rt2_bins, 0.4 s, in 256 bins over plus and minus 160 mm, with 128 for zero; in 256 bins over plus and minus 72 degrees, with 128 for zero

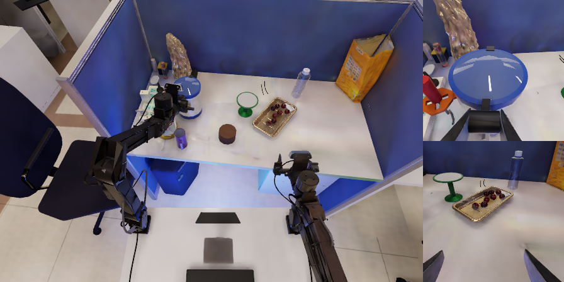R 243 -298 123, 97 -4 -25, -3 -100 5, 88. L 499 164 185, 91 -22 -35, -24 -97 1, 32. Camera -172 12 916, 52 1 -85, 1 -100 -1

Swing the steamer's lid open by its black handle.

0 128 128 128 128 128 128 0 140 125 171 126 121 128 198
